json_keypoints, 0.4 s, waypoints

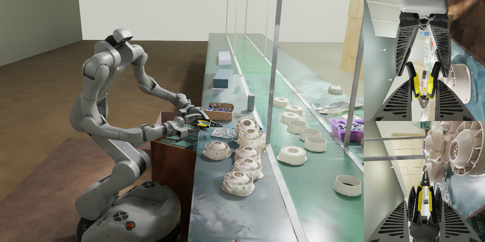R 449 60 153, 55 83 -6, -8 -2 -100, 83. L 488 76 145, 67 -74 -6, -11 -2 -99, 61. Camera 970 -1673 824, -32 88 -34, 94 34 0
{"right": {"points": [383.3, -39.9, 160.4, 453.8, 60.7, 204.6, 445.1, 59.1, 101.9]}, "left": {"points": [408.1, 165.0, 152.4, 483.4, 74.7, 105.1, 492.6, 76.6, 185.8]}}

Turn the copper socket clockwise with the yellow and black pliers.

{"right": {"points": [394.0, -72.8, 158.4, 465.7, 28.0, 200.9, 459.1, 22.9, 97.6]}, "left": {"points": [408.4, 165.3, 152.5, 485.9, 75.4, 125.7, 490.4, 76.3, 165.7]}}
